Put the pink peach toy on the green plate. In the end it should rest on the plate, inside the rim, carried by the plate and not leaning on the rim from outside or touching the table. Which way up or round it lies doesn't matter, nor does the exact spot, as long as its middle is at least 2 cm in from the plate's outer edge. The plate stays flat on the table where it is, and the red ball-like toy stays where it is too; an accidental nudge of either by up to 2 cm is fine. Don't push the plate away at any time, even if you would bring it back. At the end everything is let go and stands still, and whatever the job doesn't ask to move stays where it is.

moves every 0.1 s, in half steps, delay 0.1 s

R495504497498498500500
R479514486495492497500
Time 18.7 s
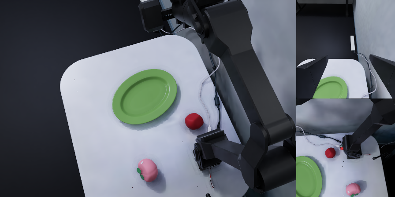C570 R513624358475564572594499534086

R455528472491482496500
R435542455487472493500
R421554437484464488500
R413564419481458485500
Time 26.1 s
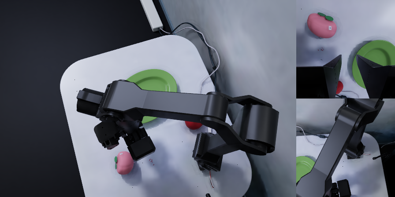C570 R488676289503600500455502589039

R500500502500498500538
R500500502500500500527
R500500500500500500505
hold
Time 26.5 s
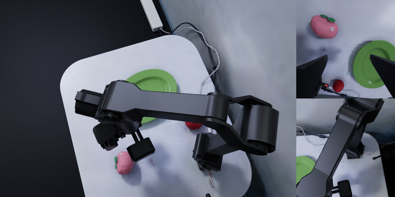C570 R488676289504600500455502589087

hold
hold
hold
R497500495500502500500
R491498485500508500500
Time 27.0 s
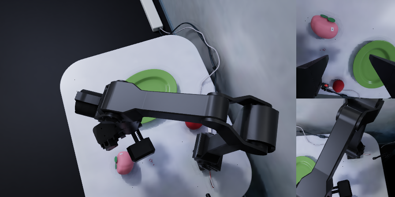C570 R488676289504600500455502589085

R485494469500516500500
R482494456500522500500
R481494446500524502500
R481496442500526500500
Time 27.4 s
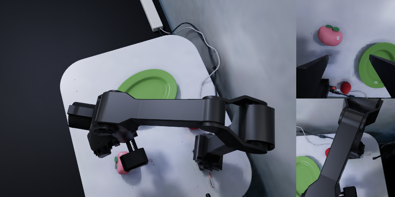C570 R485675281503600500468501595085

R484494440500524500500
R489494446500522500500
R492496457500518500500
R496500474500512500500
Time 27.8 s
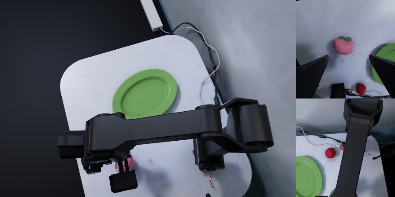C570 R482674271503600501481500598085

R499500489
hold
hold
hold
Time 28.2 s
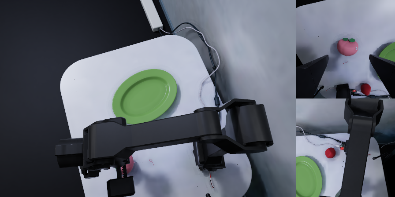C570 R482674269503600501485500599085

hold
R496522499
R492570498
R497606497
R502592499
R502544499
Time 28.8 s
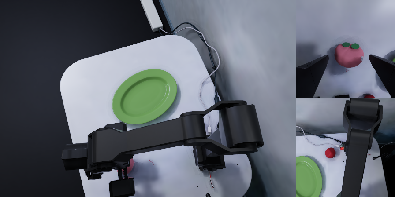C570 R482690269503600501485500599085

R500508500
hold
hold
hold
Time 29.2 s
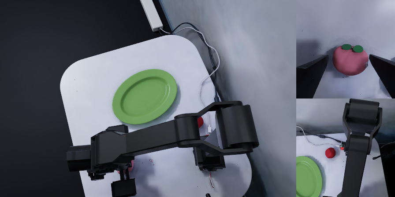C570 R482691269503600501485500599085

hold
R500500500500500500460
R500500500500500500460
R500500500500500500460
R500500500500500500460
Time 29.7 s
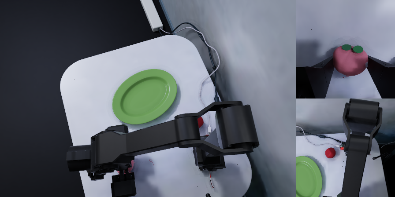C570 R482691269503600501485500599053

R500500500500500500460
R500500500500500500460
hold
R500470502
R499440504
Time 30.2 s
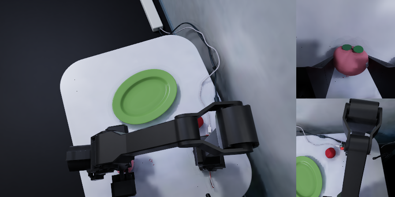C570 R482690269503600501485500599053

R498424524
R498426543
R497456530
R500484508
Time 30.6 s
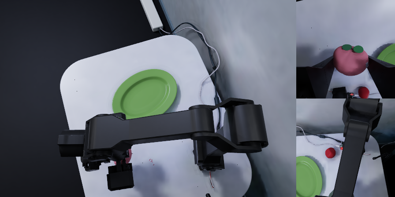C570 R481677274503600501485500599053

hold
hold
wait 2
R498502508
R498506526
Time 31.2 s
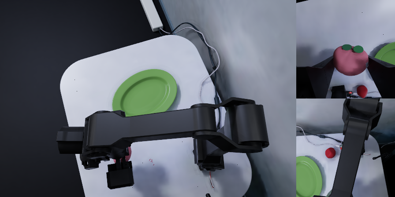C570 R481676274503600501485500599053

R498512551
R500516576
R505520594
R517524607
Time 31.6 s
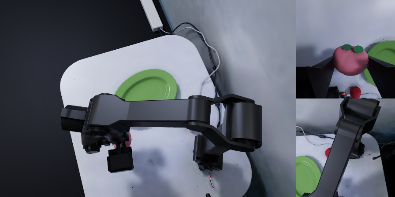C570 R482679288503600500485501599053

R528526612
R540524613
R548524607
R553522592
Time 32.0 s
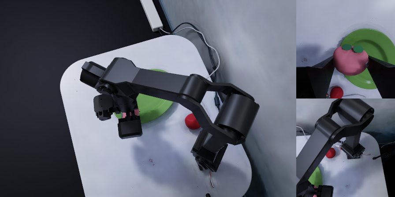C570 R487684308503600499485502599053

R552520575
R542516556
R527510531
R511504513
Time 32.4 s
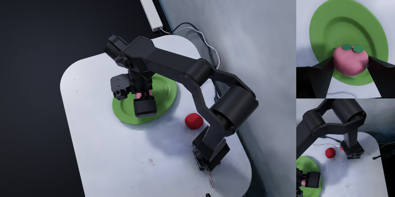C570 R497687322503600498485502599053

R503502503
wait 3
R500502500
R500506500
R500510500
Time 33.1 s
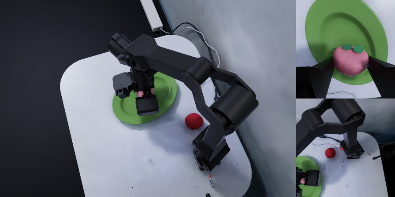C570 R497688322503600498485502599053

R500510500
R500508500
R500508500
R500510500
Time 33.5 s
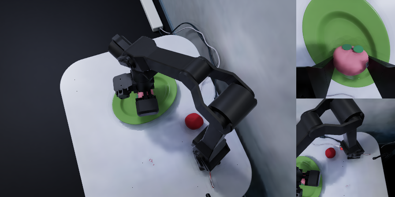C570 R497690322503600498485502599053

R500500500
R500500500
hold
hold
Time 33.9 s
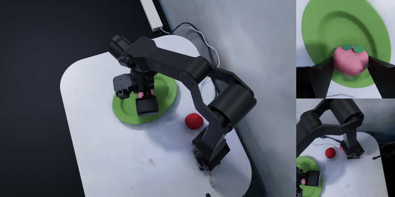C570 R497690322503600498485502599053

hold
R502502499500500500534
R500500500500500500534
R500498500500500500531
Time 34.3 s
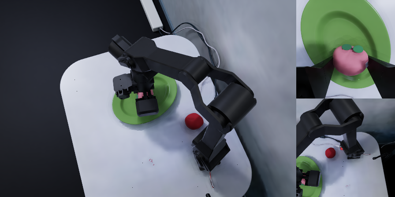C570 R497690322503600498485502599065

R500496502500500500510
R500458500
R500420500
R500400500
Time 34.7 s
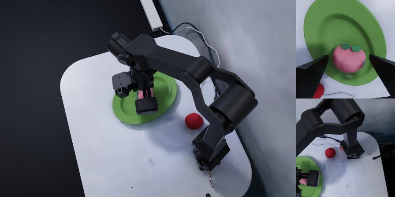C570 R497682322503600498485502599085

R500402498
R500440500
R500480500
hold
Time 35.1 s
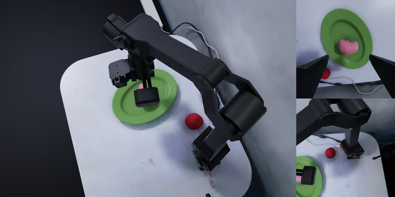C570 R497670323503600498485502599085

hold
hold
hold
hold
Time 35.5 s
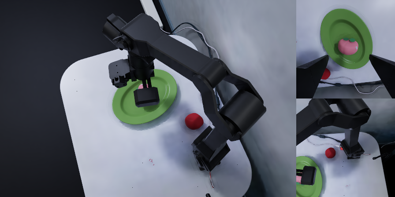C570 R497670323503600498485502599085

hold
hold
hold
hold
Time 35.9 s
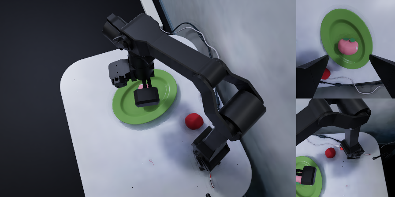C570 R497670323503600498485502599085

hold
hold
hold
hold
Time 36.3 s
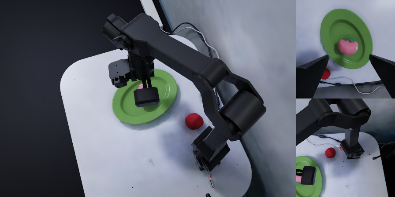C570 R497670323503600498485502599085

done
